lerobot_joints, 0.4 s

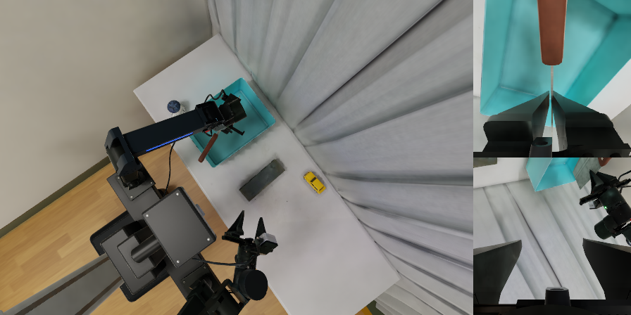R joints 6 61 42 -10 -36 15, 309 -104 322, 64 65 -41, -46 75 48, 70. L joints -8 116 94 -62 -9 -31, 414 224 185, 15 15 -98, -43 90 7, 2. Camera 341 27 1003, 5 7 -100, 83 -56 0
{"right_j1.pos": 6.0, "right_j2.pos": 61.2, "right_j3.pos": 41.6, "right_j4.pos": -10.2, "right_j5.pos": -36.1, "right_j6.pos": 15.1, "right_grip.pos": 82, "left_j1.pos": -8.4, "left_j2.pos": 115.9, "left_j3.pos": 94.4, "left_j4.pos": -61.6, "left_j5.pos": -9.0, "left_j6.pos": -31.3, "left_grip.pos": 2}

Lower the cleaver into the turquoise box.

{"right_j1.pos": 3.1, "right_j2.pos": 34.1, "right_j3.pos": 26.0, "right_j4.pos": -5.1, "right_j5.pos": -16.9, "right_j6.pos": 7.5, "right_grip.pos": 93, "left_j1.pos": -8.7, "left_j2.pos": 119.0, "left_j3.pos": 90.2, "left_j4.pos": -62.1, "left_j5.pos": -17.9, "left_j6.pos": -22.2, "left_grip.pos": 0}
